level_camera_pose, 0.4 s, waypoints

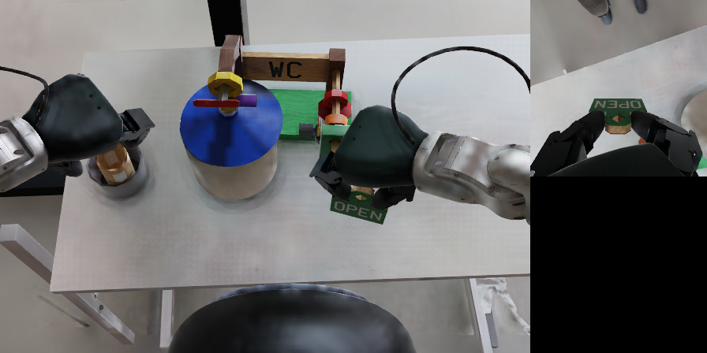R 91 624 296, -1 100 -3, -96 0 29, 24, tips -14 70 131, -14 103 128, -50 44 61. L -206 603 342, 1 100 2, 87 -2 49, 52, tips 31 54 123, 34 116 129, 53 42 46. Camera 766, -3 89 46, 100 3 0
R523656324499600497404500529024t500500500i500500500m500500500 L448651335501600502587498549052t500500500i500500500m500500500

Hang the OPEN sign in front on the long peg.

R517654327498600500401498513000 L448651335501600502587498549058i500499500
